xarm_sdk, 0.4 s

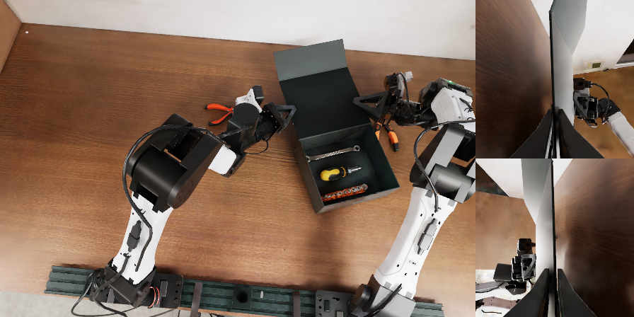R 507 -251 88, 28 94 -19, 12 -23 -96, 8. L 464 -72 89, 67 -72 -18, -1 -26 97, 7. Camera 8 32 803, 39 3 -92, 10 -100 1
right.set_servo_cartesian([507.5, -251.4, 87.7, -101.3, -10.5, -14.4])
right.set_gripper_position(69)
left.set_servo_cartesian([464.4, -72.4, 88.8, 100.7, -10.4, 41.2])
left.set_gripper_position(61)

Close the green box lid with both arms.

right.set_servo_cartesian([500.9, -252.8, 104.7, -99.8, -24.2, -13.3])
right.set_gripper_position(54)
left.set_servo_cartesian([456.4, -74.6, 94.8, 96.1, -22.5, 36.1])
left.set_gripper_position(40)
